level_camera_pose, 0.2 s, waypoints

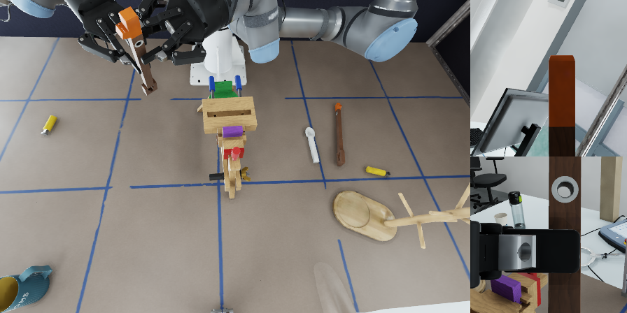R -176 292 334, 62 47 -62, -74 8 -67, 18. L -147 232 303, -74 9 -67, -62 -48 62, 32. Camera 703, 4 91 41, 100 -5 0
R456573333562547438426508433018 L463558326426509433438452562032

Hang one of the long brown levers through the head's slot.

R456573333562547437426508433000 L464558326426509433438452562032
